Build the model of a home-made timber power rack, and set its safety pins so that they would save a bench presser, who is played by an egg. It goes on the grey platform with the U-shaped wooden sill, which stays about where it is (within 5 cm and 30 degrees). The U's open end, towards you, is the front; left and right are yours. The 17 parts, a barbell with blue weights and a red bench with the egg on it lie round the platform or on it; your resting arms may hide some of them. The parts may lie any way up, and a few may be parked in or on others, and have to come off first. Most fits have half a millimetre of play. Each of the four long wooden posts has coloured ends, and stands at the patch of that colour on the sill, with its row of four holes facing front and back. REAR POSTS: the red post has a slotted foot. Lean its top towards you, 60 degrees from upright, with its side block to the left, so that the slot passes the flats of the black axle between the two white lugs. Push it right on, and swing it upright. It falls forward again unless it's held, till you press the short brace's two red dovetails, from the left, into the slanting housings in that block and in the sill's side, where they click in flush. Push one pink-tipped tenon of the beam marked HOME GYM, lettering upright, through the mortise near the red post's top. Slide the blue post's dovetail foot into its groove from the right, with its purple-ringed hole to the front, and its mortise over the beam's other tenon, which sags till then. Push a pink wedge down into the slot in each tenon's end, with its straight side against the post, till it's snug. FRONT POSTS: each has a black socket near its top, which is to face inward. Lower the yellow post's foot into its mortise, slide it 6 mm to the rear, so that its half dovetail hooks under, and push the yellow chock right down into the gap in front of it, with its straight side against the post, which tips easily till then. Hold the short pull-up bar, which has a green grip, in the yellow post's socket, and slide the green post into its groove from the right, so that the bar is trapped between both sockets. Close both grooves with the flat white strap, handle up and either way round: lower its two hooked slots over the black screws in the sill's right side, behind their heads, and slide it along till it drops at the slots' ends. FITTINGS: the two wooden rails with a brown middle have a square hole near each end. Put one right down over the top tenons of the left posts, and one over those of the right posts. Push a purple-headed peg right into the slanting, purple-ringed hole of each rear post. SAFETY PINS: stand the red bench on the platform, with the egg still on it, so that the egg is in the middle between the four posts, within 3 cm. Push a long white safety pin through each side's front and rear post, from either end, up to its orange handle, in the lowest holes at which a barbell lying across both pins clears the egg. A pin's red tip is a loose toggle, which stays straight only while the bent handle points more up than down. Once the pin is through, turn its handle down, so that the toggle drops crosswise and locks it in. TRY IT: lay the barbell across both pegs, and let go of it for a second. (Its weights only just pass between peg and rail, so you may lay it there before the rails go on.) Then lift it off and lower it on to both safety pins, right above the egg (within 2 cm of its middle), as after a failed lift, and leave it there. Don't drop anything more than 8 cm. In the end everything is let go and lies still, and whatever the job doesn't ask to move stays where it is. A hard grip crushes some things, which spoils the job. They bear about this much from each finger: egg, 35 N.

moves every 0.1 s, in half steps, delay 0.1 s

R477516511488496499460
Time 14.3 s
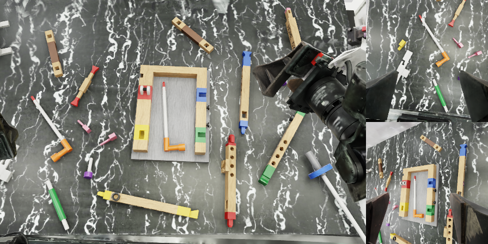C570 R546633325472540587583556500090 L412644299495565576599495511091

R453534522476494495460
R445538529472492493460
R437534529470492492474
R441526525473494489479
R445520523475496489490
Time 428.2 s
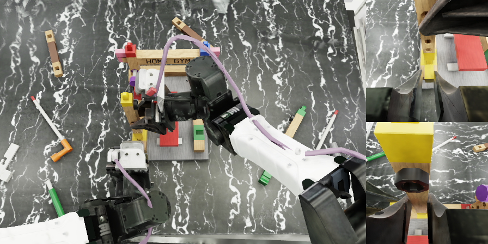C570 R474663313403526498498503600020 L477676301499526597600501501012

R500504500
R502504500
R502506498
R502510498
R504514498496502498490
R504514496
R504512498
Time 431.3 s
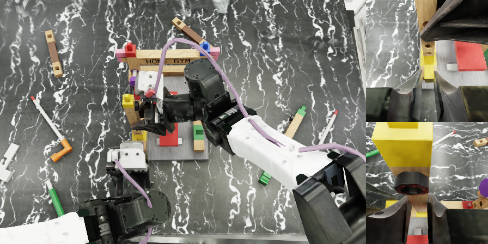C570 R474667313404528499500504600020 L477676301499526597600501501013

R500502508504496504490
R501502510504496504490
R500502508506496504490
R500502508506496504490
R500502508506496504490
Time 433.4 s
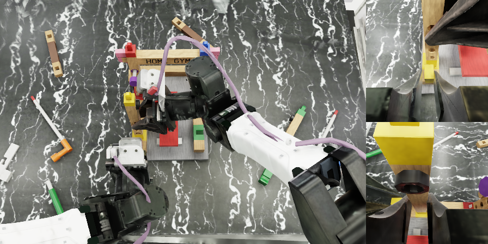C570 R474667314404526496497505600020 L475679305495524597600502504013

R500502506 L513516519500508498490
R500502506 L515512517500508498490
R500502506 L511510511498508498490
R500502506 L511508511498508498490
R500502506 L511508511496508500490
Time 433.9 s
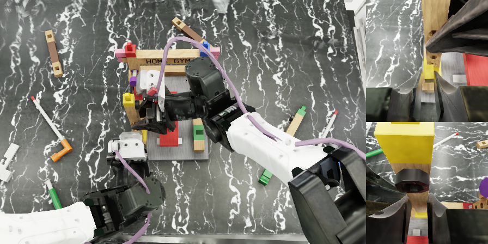C570 R474667314404526495496504600020 L475680308496522597600500504013

R500500506 L507510514496506500490
R500502506 L507510516496506500490
L509508512498506500490
L510506507498508500490
L510504505498506498490
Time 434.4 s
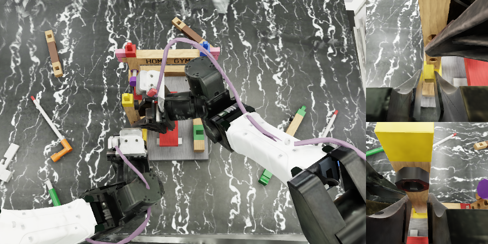C570 R473667314403526496497502600020 L475680310495522597600502504013

L510504505498506496490
L510504505498506496490
L510504505498506496490
L508504506498504496490
L506502504
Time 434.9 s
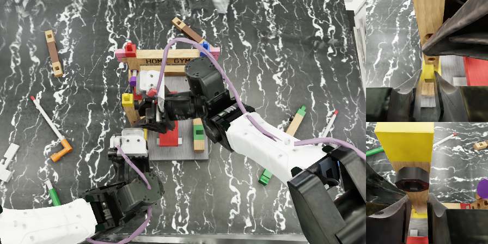C570 R473667314403526496497502600020 L475681310497523597600503502013

L504500504
L504498504
L502496504
L502496504
L502496504
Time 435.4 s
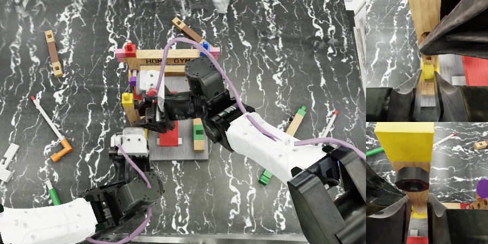C570 R473667315403526497497502600020 L476682310499524597600503501013

L502496504
L502496504
L500496504
L500494504
L502496500
L506498496500500498490
L506500496
L504500496
L504498496
L504498496
L504498496
L504498496
L504498496
L504498496
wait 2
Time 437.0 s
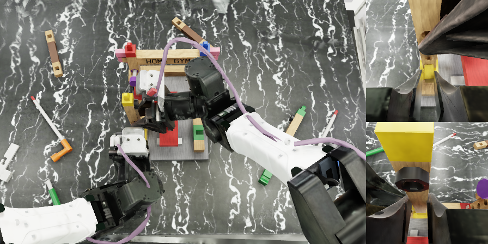C570 R473667315403526497497502600020 L476682310499524597600501501013

hold
L500504500
L500508500
L500512498
L500516498502502504490
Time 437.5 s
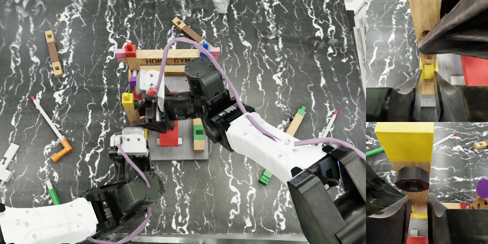C570 R473667315403526497497502600020 L476683310498525597600502501013

L500510498
L500506498
L498506496
L496510496500502502490
L496510496
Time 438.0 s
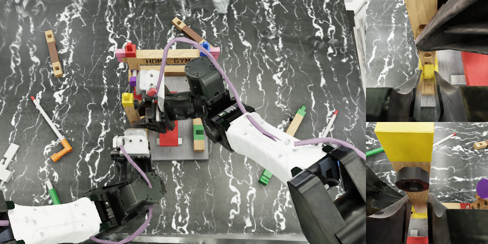C570 R473667315403526497497502600020 L477683310498524597600502502013

L496510496
L496510496
L496510496
L496510496
L496510496
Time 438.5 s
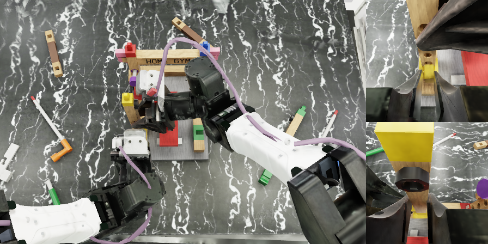C570 R473667315403526497497502600020 L476683310498523597600501502013

L498508496
L498508498496502504490
L498508498496502506490
L498508498496502504490
L498508498496502504490
L496508498
L496508498
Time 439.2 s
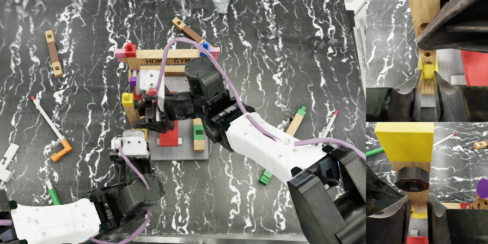C570 R473667315403526497497502600020 L476684310499523597600501501013

L498506498
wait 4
L496508498498502504490
L496516496498502506490
L494518496498502508490
L494522496498502508490
L494524494496502508490
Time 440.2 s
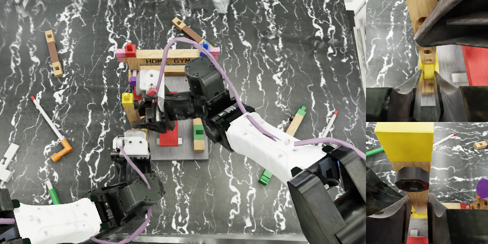C570 R473667315403526497497502600020 L476685310499524597600503500013

L494522494498502506490
L492526492496504506490
L492528492496504506490
L492526492496504508490
L492522492496502508490
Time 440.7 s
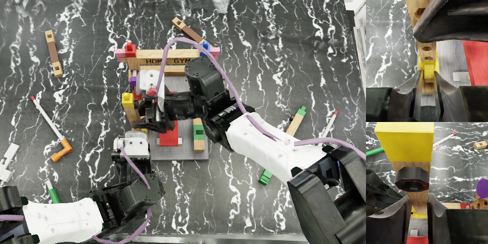C570 R473667315403526497497502600020 L476687310499524597600502500013

L492520492496502508490
L492520492496502508490
L492520492496502508490
L492520492496502508490
L492520492496502508490
L494520492497502510490
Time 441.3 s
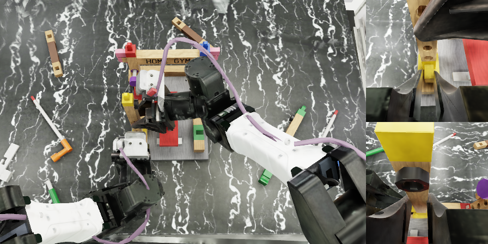C570 R473667315403526497497502600020 L476687310499524597600501500013

L494518494497504510490
L494518494495504510490
L494518494494504508490
L494518494494504508490
L494518494494504508490
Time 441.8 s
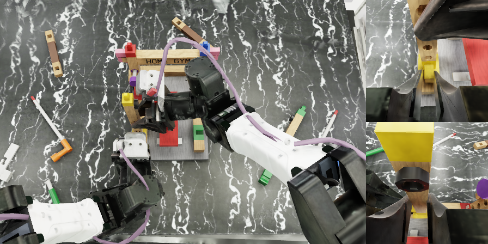C570 R473667315403526497497502600020 L476687310499523597600502501013

L494518494494504508490
L494518494494504508490
L494518494494504508490
L494518494494504508490
L494518494494504508490
R502500500500500500514 L498508498498502504514
R500500500500500500511 L500500500500500500511
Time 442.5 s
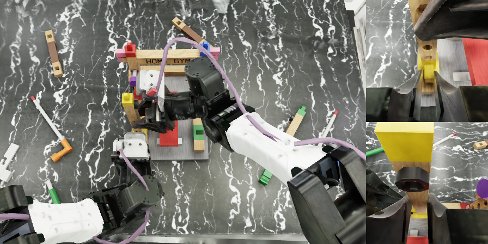C570 R473668315404526497498502600020 L476687310499523597600501500013

R500500498500498500509 L500500500500500500510
R494478490502492506500 L504494502
R490462491505488512500 L506494502
R490460491507488512500 L506494502
R501456490507488512500 L506494502
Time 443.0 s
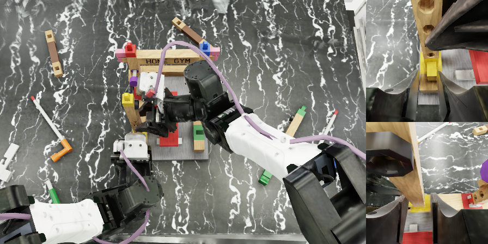C570 R475673316405531501503505600031 L475688309499524597600504501023

R516454493507490512500 L506494504
R530454496506492510500 L506494504
R540454498506494508500 L506494502
R543462488504494506500 L506494502
R545474476502494504500 L506494502
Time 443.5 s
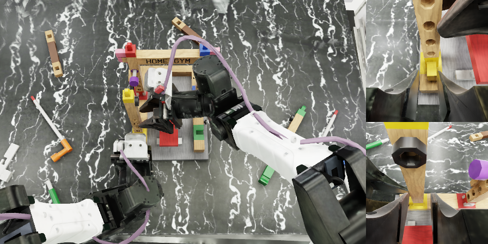C570 R480667317404527500501502600031 L475688309498524597600504501023

R556476461496498500500 L506494502
R566470451492502500500 L506494502
R576452460486512499500 L504494504
R579440472484518499500 L506494502
R575442484482522497500 L504494502
